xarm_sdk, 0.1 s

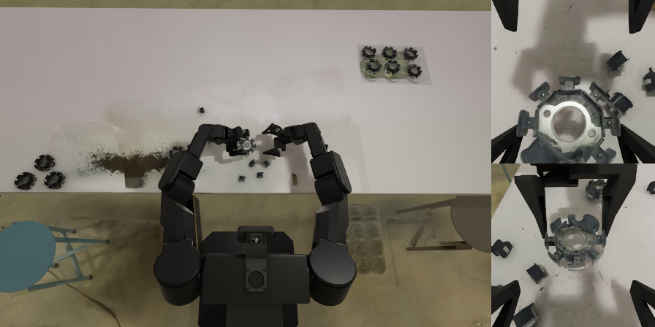R 540 -65 116, -1 85 -52, 100 1 0, 99. L 540 31 87, 2 -66 -75, -100 -4 1, 84. Camera 56 29 1194, 33 0 -94, 0 -100 1
right.set_servo_cartesian([540.2, -65.3, 116.0, -179.8, -58.6, 90.5])
right.set_gripper_position(843)
left.set_servo_cartesian([539.6, 30.5, 86.9, 179.0, -41.5, -87.0])
left.set_gripper_position(714)

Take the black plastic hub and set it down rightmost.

right.set_servo_cartesian([543.9, -51.2, 114.7, -178.9, -58.8, 90.2])
right.set_gripper_position(850)
left.set_servo_cartesian([540.5, 30.2, 92.0, 179.9, -42.1, -87.7])
left.set_gripper_position(370)
